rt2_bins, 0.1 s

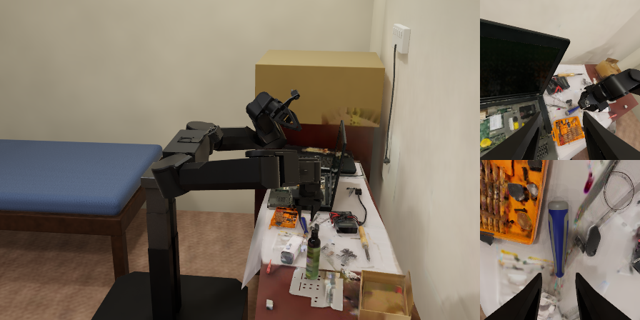R 535 -130 54, -1 1 -100, 99 13 -1, 36. L 489 149 289, 71 -56 -42, -35 -81 47, 44. Base. Camera 502 -1645 807, -12 93 -34, 99 12 0

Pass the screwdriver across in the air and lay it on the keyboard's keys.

0 128 129 122 128 129 128 164 128 128 128 128 128 128 140 128 128 128
